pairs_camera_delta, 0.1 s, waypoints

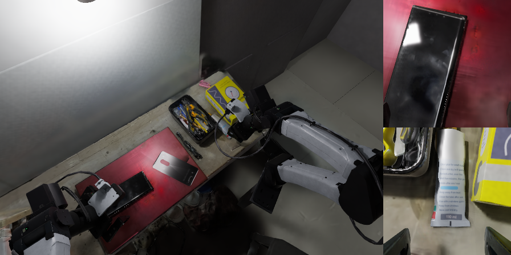R 166 2 784, -34 16 93, 68 -64 36, 66. L -228 235 617, 35 8 93, 75 58 -33, 98. Camera 759, 0 -48 -88

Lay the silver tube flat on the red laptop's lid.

R: position x=+1 y=+0 z=+1 rotation rx=+0.0 ry=+0.5 rz=+0.3 grip=-1 | L: position x=+8 y=-23 z=+15 rotation rx=+3.2 ry=+3.6 rz=+6.5
